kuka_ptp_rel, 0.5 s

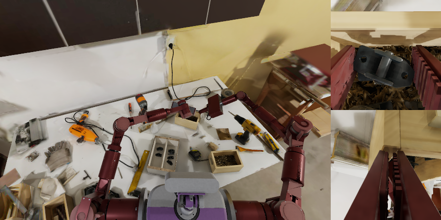R joints 6 62 -13 -53 146 65 107, 663 -174 104, 7 74 -67, -100 10 0, 2. L joints -21 100 24 -60 -100 58 -50, 677 -59 79, 46 -16 -87, -34 -94 -1, 40. Camera -104 72 1037, 64 1 -77, 2 -100 0

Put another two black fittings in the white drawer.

R: GRIP(2.6)
L: PTP_REL {A1 -5.08, A2 -2.24, A3 -3.11, A4 -4.52, A5 -1.36, A6 3.56, A7 -1.53}
L: GRIP(0.0)
